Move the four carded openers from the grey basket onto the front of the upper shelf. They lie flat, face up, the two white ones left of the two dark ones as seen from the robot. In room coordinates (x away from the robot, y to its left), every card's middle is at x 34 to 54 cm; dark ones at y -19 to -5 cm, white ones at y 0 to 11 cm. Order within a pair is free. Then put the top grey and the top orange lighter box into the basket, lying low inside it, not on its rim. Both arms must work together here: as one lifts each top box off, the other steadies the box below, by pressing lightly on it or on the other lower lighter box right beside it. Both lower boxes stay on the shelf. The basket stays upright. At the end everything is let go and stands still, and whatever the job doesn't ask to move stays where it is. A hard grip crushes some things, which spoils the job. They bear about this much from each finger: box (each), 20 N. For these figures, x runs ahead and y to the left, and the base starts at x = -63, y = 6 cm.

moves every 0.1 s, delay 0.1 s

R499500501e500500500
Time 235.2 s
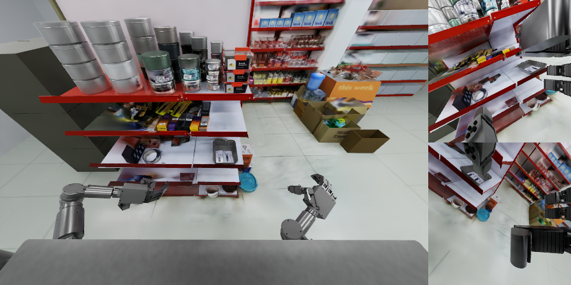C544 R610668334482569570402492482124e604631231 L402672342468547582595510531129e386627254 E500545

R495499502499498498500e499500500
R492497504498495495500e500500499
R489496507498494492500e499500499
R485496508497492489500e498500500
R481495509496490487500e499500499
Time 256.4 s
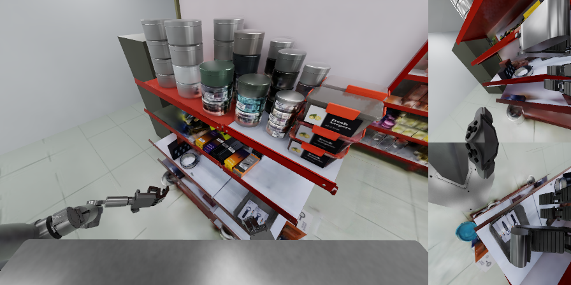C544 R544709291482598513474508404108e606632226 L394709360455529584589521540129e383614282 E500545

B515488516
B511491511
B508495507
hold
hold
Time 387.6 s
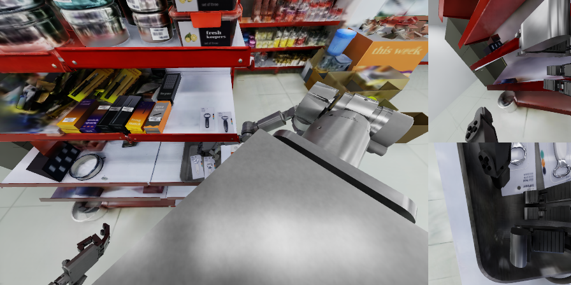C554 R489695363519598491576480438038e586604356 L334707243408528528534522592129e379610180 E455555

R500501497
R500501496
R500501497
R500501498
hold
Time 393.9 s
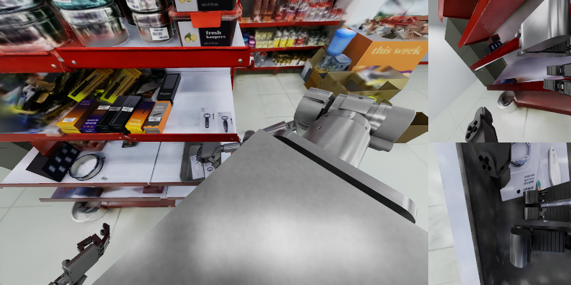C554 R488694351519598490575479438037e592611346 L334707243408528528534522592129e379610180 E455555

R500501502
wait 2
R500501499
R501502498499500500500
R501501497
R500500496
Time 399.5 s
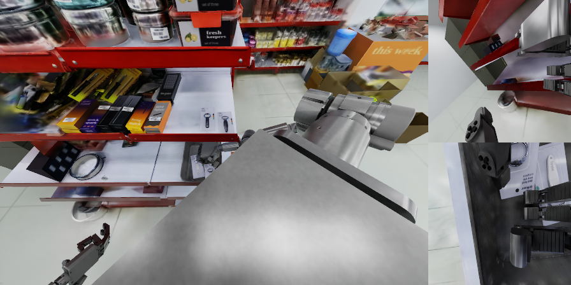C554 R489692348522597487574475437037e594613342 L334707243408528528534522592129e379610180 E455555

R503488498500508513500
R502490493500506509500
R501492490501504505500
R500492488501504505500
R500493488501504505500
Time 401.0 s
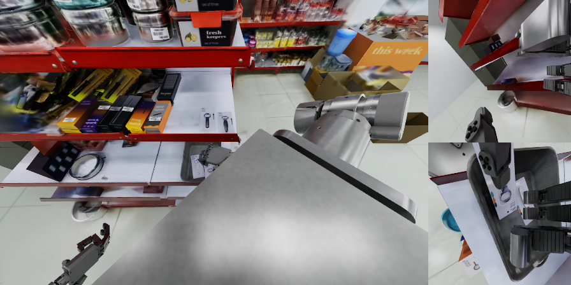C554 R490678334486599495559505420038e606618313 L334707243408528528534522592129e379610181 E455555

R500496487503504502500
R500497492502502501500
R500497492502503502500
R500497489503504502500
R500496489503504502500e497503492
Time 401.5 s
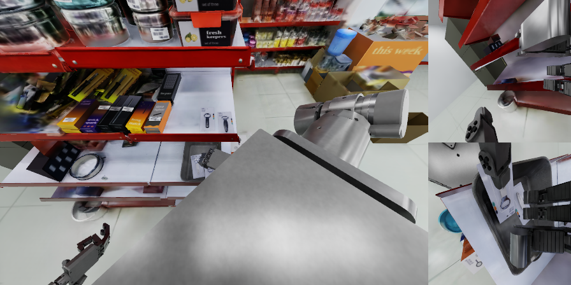C554 R490676328482598502554511417038e606619304 L334707243408528528534522592129e379610181 E455555

R500496489503503502500e497502496
R501497491503503502500
R500497492502503502500
R500498493
R500499494502501501500e497502501
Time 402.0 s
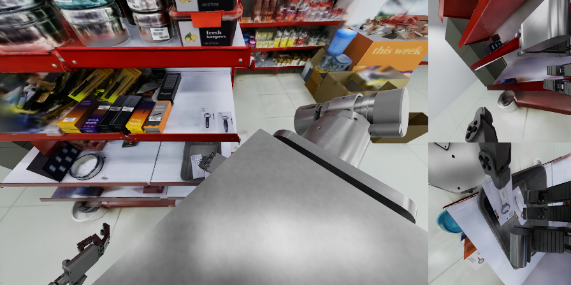C554 R490674323479597508549517414038e604620299 L334707243408528528534522592129e379610181 E455555

R500498494503502501500e496503502
R500498495
R500498495501502501500
R500498496
R500499496501501501500
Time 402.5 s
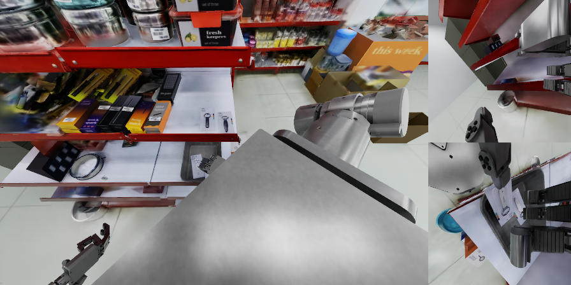C554 R490673320478597512546521414038e603621298 L334707243408528528534522592129e379610181 E455555

R500499496501502501500e496503504
R499499496e496503505
R499499497501501501500
R500499497
R500499498
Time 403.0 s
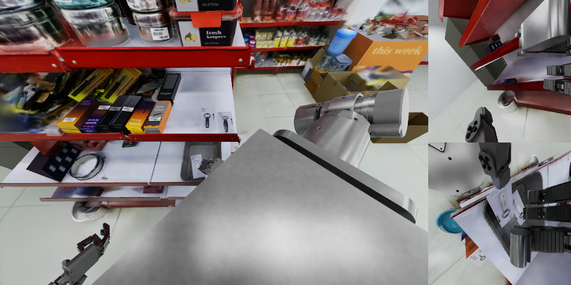C554 R490673318477596514544523413038e602622298 L334707243408528528534522592129e379610181 E455555

R500500498501501501500
R500500498
R500499498e498502506
R500499498e497502507
R500499498501501501500
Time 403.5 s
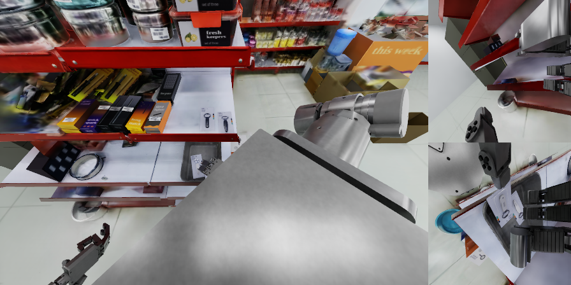C554 R490672316476596516543525413038e601622297 L334707243408528528534522592129e379610181 E455555

R500499498
R499499498
R500500498
R500500498501501500500
R500500498
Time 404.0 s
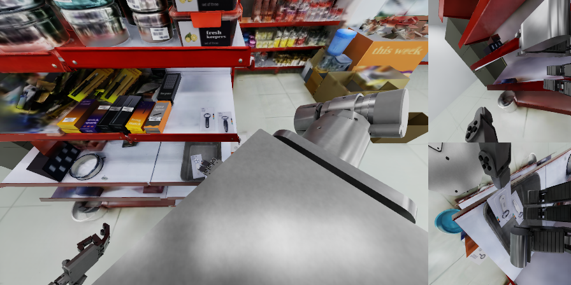C554 R490672316476596517542526413038e600623297 L334707243408528528534522592129e379610181 E455555

Re497502505
Re498502507
hold
hold
hold
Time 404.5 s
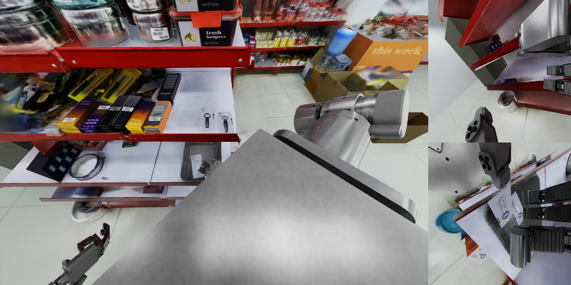C554 R490672315476595518541527413038e600623299 L334707243408528528534522592129e379610181 E455555

hold
R500501506498498499500
R501503512497496498500
R501504514497496498500
R501504513496496498500
R501504513496496497500
R501504512497496497500
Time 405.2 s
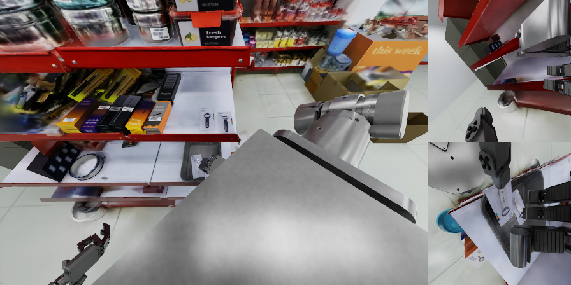C554 R491673321479597510548520414038e603621307 L334707243408528528534522592129e379610181 E455555

R501504512497496498500
R501504513497496498500
R501504513497496497500
R501504513496495497500
R501503514496495498500
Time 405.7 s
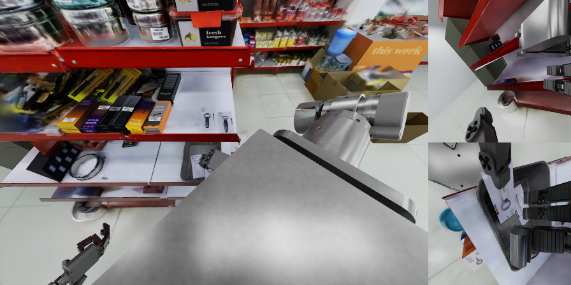C554 R491675327483598502555512417038e605619317 L334707243408528528534522592129e379610181 E455555

R502503512498496498500
R501505511498496496500
R500507512497496495500
R500507512496496495500
R500508512497495495500
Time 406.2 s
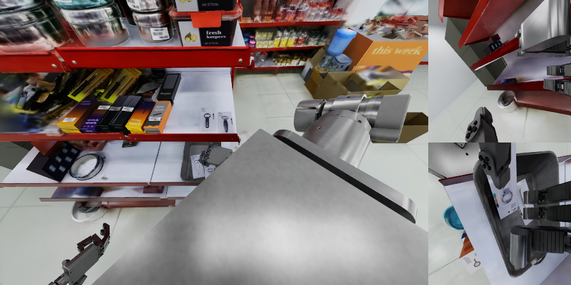C554 R491678334489599495562503422038e605615328 L334707243408528528534522592129e379610181 E455555

R500508512497496495500
R499507512497496495500
R499507512497495495500
R500507513497495495500
R500507513497496495500
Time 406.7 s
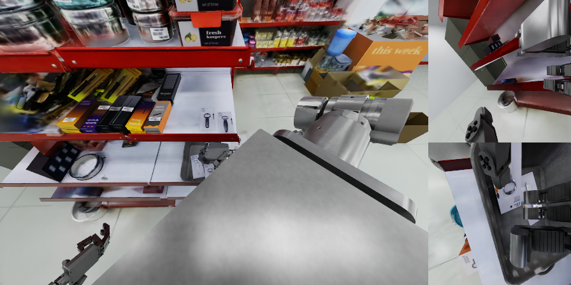C554 R491681340499599488568492428038e603611338 L334707243408528528534522592129e379610180 E455555

R500507512497496495500
R500508511498496495500
R499509511500496495500
R498509511501496494500
R499509511501496494500
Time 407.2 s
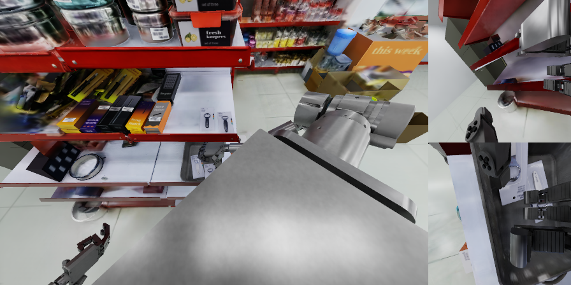C554 R491686347510598485572482433038e598607347 L334707243408528528534522592129e379610180 E455555

R499509511499497494500
R499509511500496494500
R499505506500497497500
R499506504501498496500
R499510503501497494500
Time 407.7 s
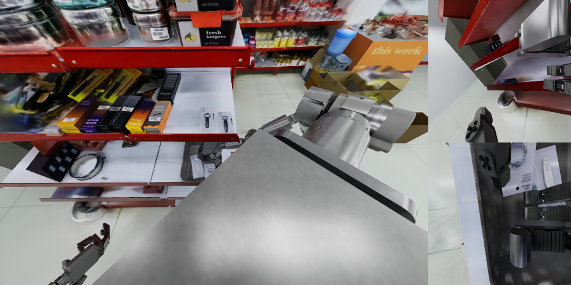C554 R491690351521597486574475438038e593605353 L334707243408528528534522592129e379610180 E455555

R499510501500496495500
R499506501501497496500
R499506501
R500508498
R499504501
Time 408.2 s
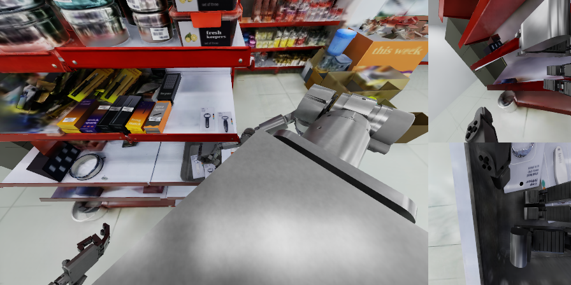C554 R490694352528595487575470440037e589606353 L334707243408528528534522592129e379610180 E455555

R500502497
R500501494
R500501494
R501501495
R501501495
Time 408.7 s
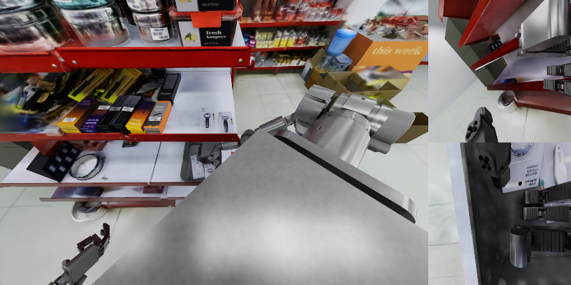C554 R489694351528596489575472440037e589607352 L334707243408528528534522592129e379610180 E455555

R501501494
R501501494
R501501495
R500502496
R500502495
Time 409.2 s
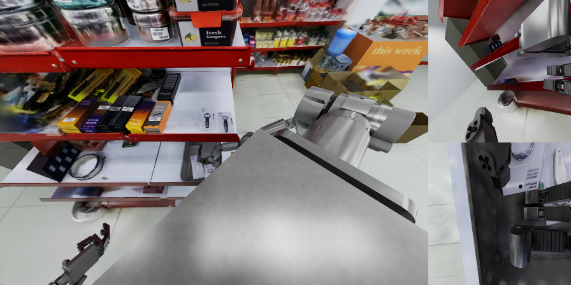C554 R489694349528596490575472440037e591609349 L334707243408528528534522592129e379610180 E455555

R501501496
R501501496
R501501496
R500501495
R500501496
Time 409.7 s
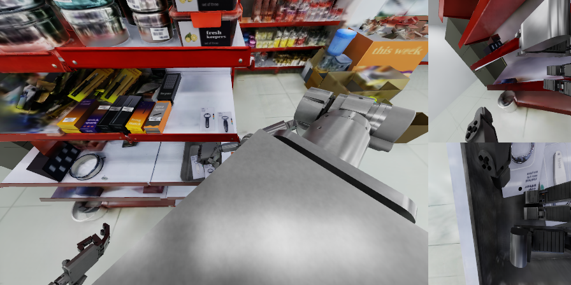C554 R489694348528596490575472440037e591610347 L334707243408528528534522592129e379610180 E455555

R501501495
R501501496
R501501496
R501502496
R500502496
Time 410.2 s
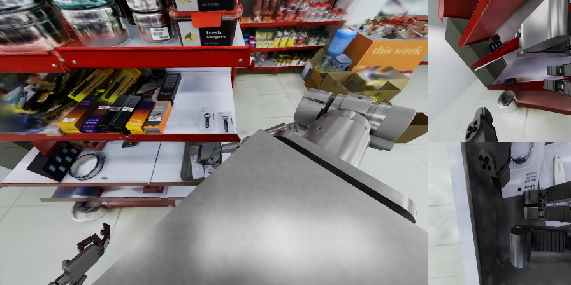C554 R490694347528596490575472440037e592612344 L334707243408528528534522592129e379610180 E455555

R500501497
R501501497
R501501497
R501501498
R501501498
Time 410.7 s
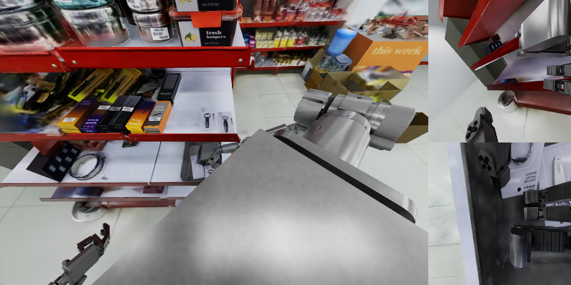C554 R489694346527596490575472440037e593613343 L334707243408528528534522592129e379610180 E455555

R500501498
R500502498
R501502499
hold
hold
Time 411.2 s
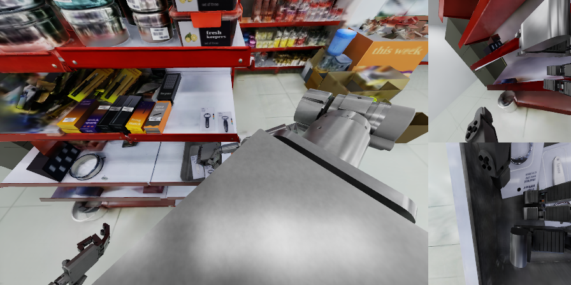C554 R489694346527596490575472440037e592613343 L334707243408528528534522592129e379610180 E455555

R501501498
R500501498
hold
R501501498
hold
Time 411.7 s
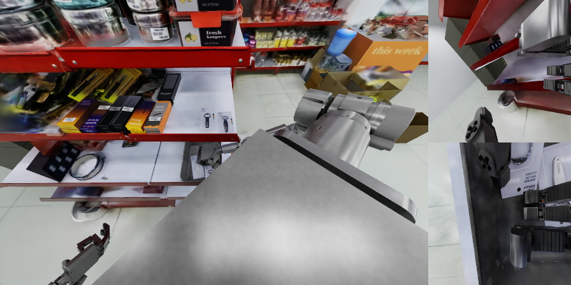C554 R489694346527596490575472440037e592613343 L334707243408528528534522592129e379610180 E455555

R501501499
hold
R501501500
R500500501
R501499503
R501499503
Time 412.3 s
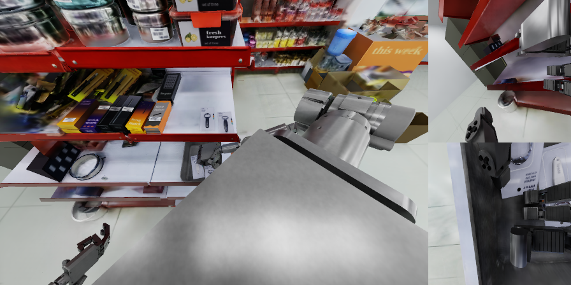C554 R489694346528595489575471440037e592612344 L334707243408528528534522592129e379610180 E455555

R500499504
R500498505e499494509
R501493502500504505500
R502488500500507510500
R502492500500504507500
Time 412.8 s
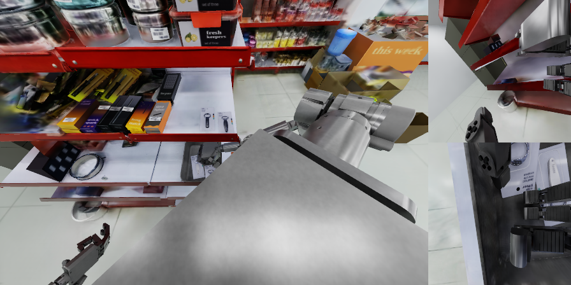C554 R490692347522596486573474437038e594610347 L334707243408528528534522592129e379610180 E455555

R502493500500505507500
R502489498500508510500
R502493498500505506500
R501495495501503504500
R501493491502503505500
